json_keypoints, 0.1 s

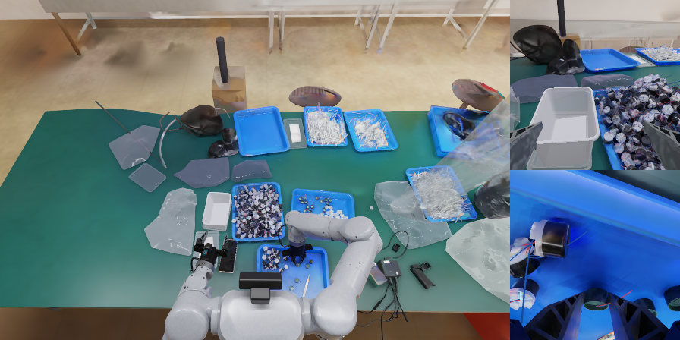R 275 -176 18, -41 -11 -90, 27 -96 0, 18. L 350 189 187, 95 -16 -26, -16 -99 2, 83. Camera -105 2 1368, 56 2 -83, 1 -100 -1
{"right": {"points": [324.2, -162.1, 126.5, 269.7, -157.2, 18.0, 279.9, -193.9, 17.9]}, "left": {"points": [236.4, 208.3, 218.6, 342.2, 138.3, 188.0, 358.8, 239.6, 186.1]}}

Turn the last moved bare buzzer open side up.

{"right": {"points": [324.2, -162.1, 126.5, 270.0, -158.4, 18.0, 279.6, -192.8, 17.9]}}
